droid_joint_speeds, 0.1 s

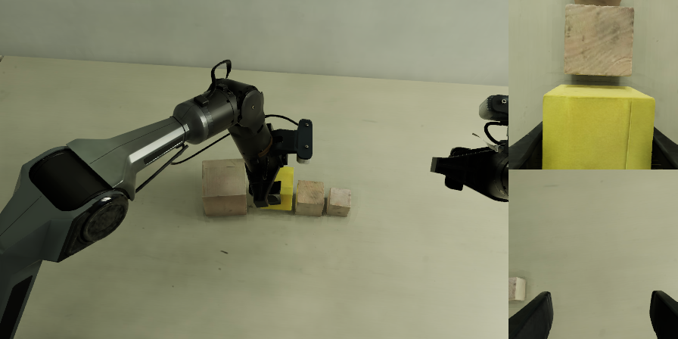R joints -2 74 -54 0 39 0, 337 -326 222, 60 -4 -80, -8 -100 -1, 71. L joints -37 135 -112 -18 63 61, 379 -41 66, -2 -30 -95, -100 -3 3, 59. Camera -11 -45 702, 55 6 -83, 11 -99 0

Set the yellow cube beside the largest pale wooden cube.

[0.00, 0.00, 0.00, 0.00, 0.00, 0.00, 0.28, 0.00, -0.01, 0.01, 0.01, 0.01, 0.01, 0.81]
